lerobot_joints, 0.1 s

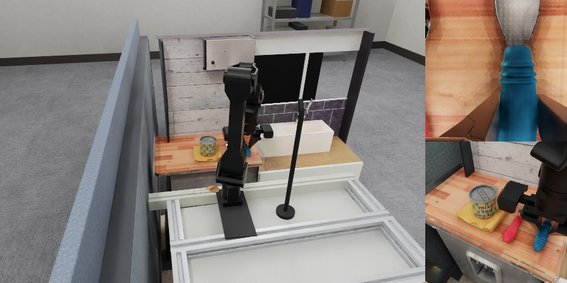R joints -26 97 52 -36 -4 -24, 277 -120 22, 17 1 -99, -2 -100 -1, 17. Camera -715 174 677, 84 -14 -52, -16 -99 0
{"j1.pos": -26.0, "j2.pos": 96.9, "j3.pos": 51.7, "j4.pos": -36.5, "j5.pos": -4.4, "j6.pos": -24.4, "grip.pos": 19}

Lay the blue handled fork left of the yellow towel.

{"j1.pos": -23.6, "j2.pos": 91.5, "j3.pos": 55.5, "j4.pos": -45.7, "j5.pos": -4.1, "j6.pos": -22.1, "grip.pos": 0}
